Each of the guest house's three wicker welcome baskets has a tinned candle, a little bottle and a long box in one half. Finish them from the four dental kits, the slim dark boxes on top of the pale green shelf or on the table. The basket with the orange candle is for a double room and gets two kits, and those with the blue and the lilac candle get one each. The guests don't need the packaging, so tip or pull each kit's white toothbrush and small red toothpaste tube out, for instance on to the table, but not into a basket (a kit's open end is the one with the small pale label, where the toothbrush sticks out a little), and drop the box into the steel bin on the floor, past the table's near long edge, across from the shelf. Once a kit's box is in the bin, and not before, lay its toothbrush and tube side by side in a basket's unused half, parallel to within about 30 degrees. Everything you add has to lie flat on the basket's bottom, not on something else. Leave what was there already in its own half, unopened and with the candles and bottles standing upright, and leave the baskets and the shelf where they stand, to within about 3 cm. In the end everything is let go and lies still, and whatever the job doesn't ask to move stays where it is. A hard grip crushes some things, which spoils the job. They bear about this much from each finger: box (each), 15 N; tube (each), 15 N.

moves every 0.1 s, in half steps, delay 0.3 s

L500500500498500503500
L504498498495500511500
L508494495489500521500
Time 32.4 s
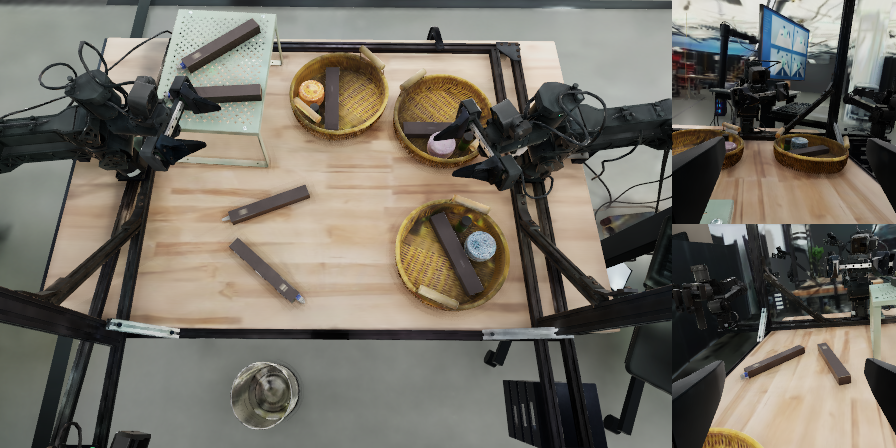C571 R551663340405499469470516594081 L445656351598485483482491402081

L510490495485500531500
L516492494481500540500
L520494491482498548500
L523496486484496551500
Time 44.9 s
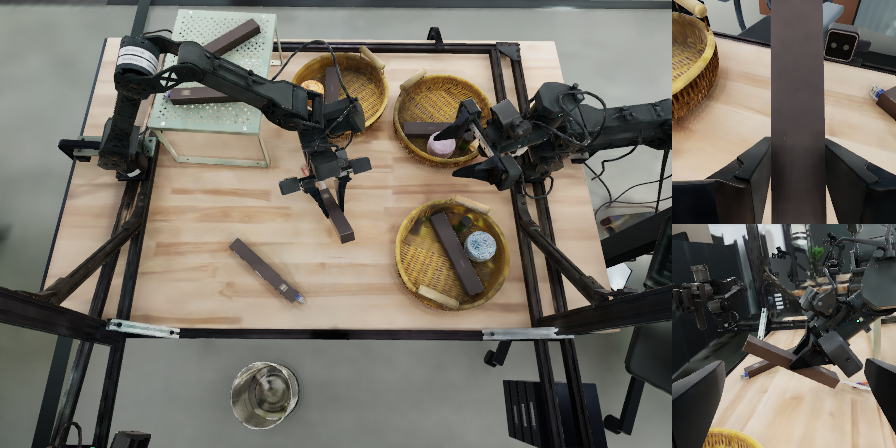C571 R551663340405499469470516594081 L501692320526552418405498469027

L506496483503500502500
L508494479505498503500
L506494483
L505498482506500502500
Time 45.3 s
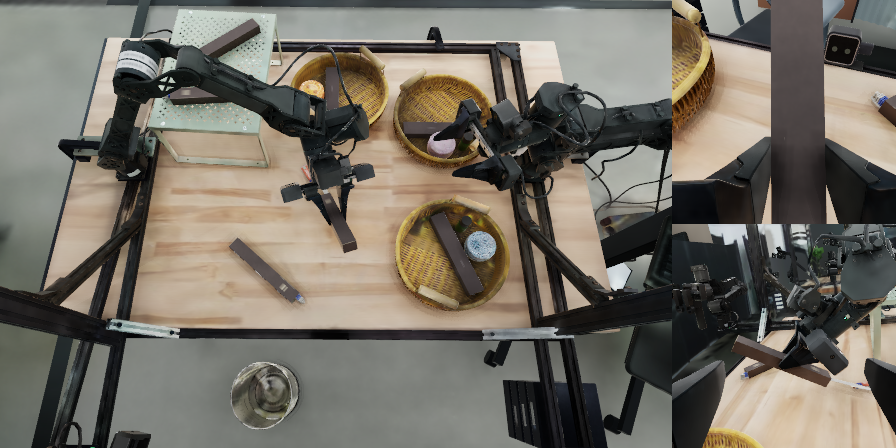C571 R551663340405499469470516594081 L502691317526554420405499468027

L505500477508500503500
L505498477506500502500
L502502478505500503500
L505506477508500503500
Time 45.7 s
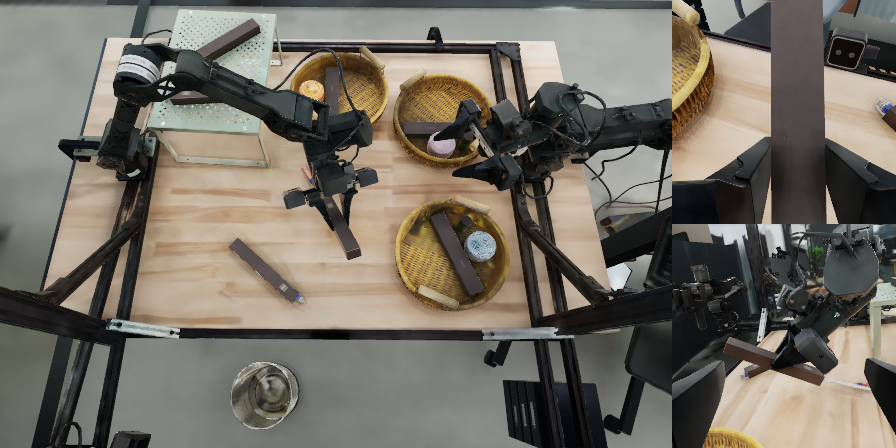C571 R551663340405499469470516594081 L503690312525558423405499468027

L506506473510500504500
L504506472510500504500
L502506471510500504500
L504506472510500504500
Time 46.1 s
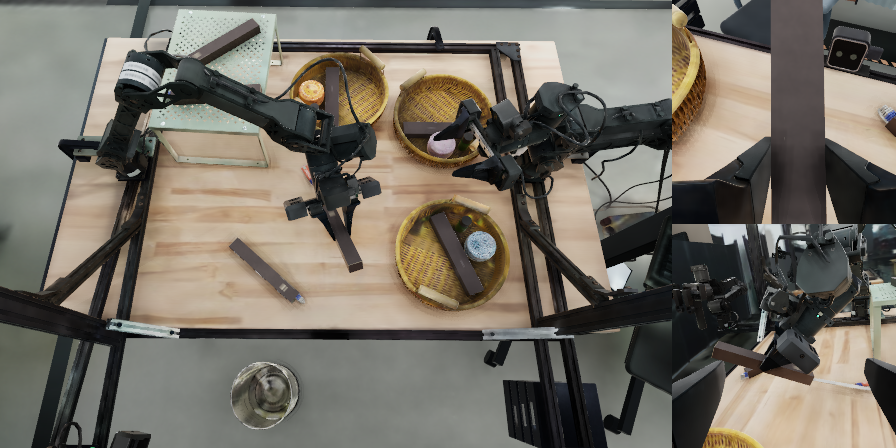C571 R551663340405499469470516594081 L504691307524563426405499469027

L504506472508498503500
L504506472508498503500
L504506474510500504500
L502504485506500502500
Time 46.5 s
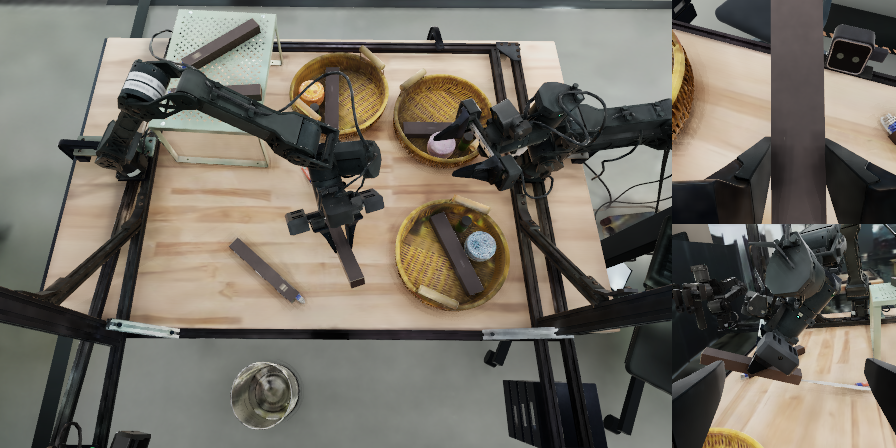C571 R551663340405499469470516594081 L505692301522568430405498469027

L501506484506500502500
L502506478506500502500
L504506472506500502500
L501506479
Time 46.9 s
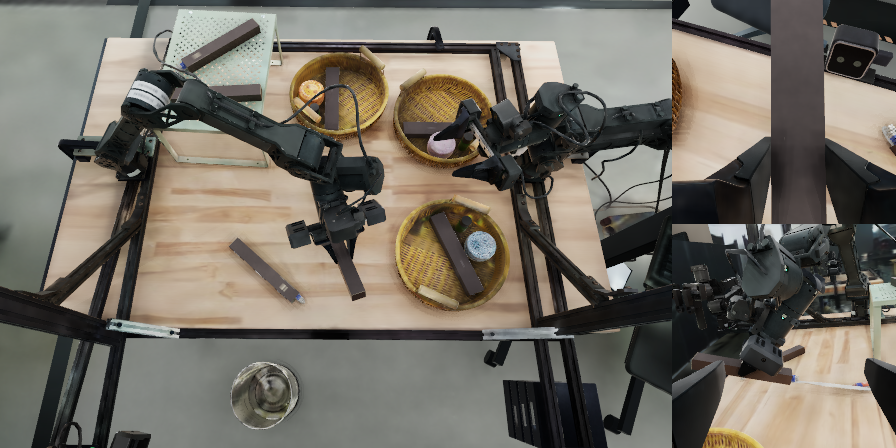C571 R551663340405499469470516594081 L505693298521571433405499468027

L504504483505498503500
L502506478507498504500
L502506471508500503500
L501506479
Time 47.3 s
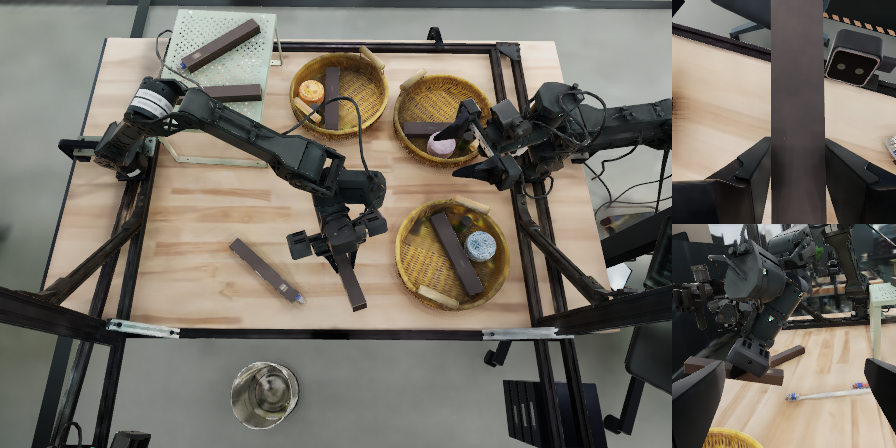C571 R551663340405499469470516594081 L506695292520574436405499468027

L501494484504500500500
L501484484506498502500
L501480479508498503500
L500486486
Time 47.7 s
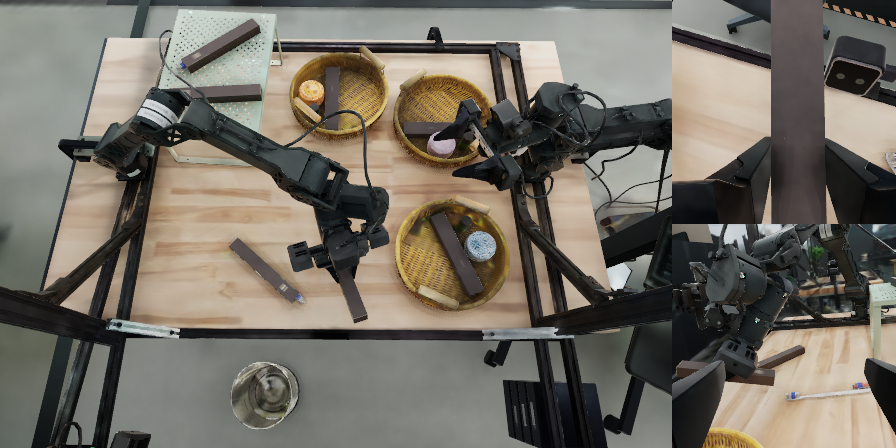C571 R551663340405499469470516594081 L506695288519577439405499469027

L499482494
L499478502503500502500
L498472499
L497470501
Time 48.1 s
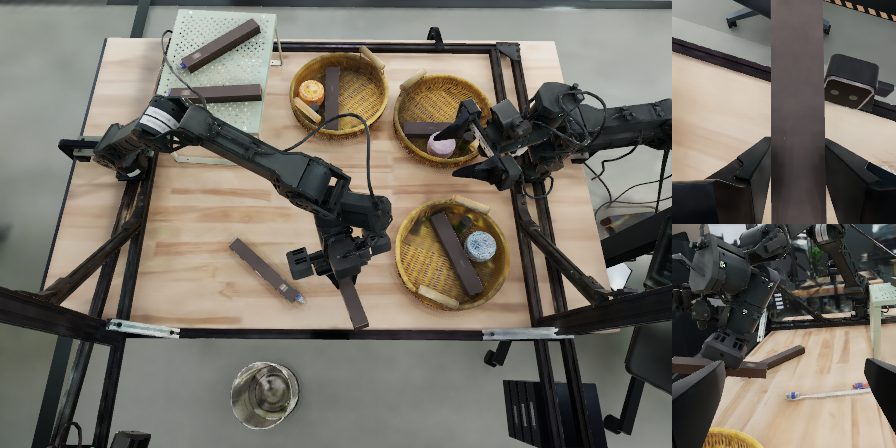C571 R551663340405499469470516594081 L506692285518579442405499469027

L498470499503500502500
L498470499
L498470499504500500500
L498484499
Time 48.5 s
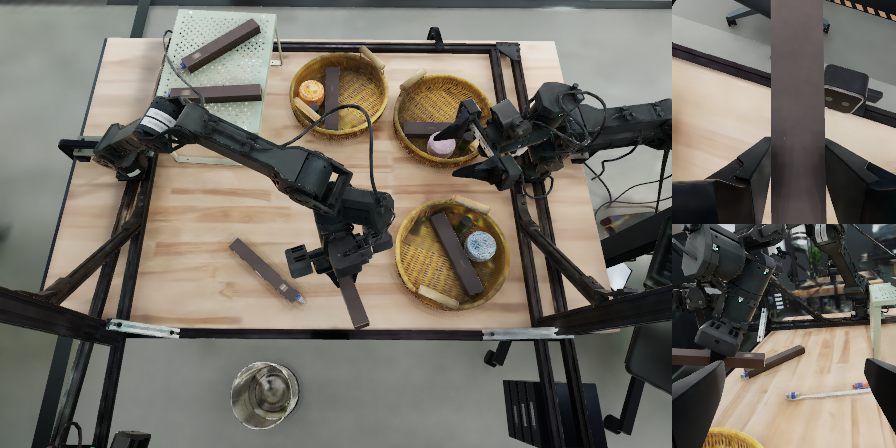C571 R551663340405499469470516594081 L506686285517580443405498469027

L501494498
hold
hold
hold
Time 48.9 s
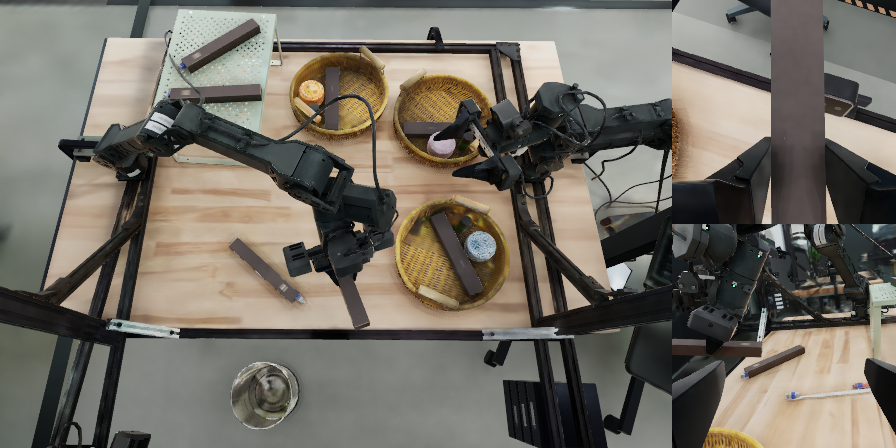C571 R551663340405499469470516594081 L505682285517581445405499469027

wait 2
L498502496498496503500
L494502491496494507500
L491502485496492510500
L489502481495490511500
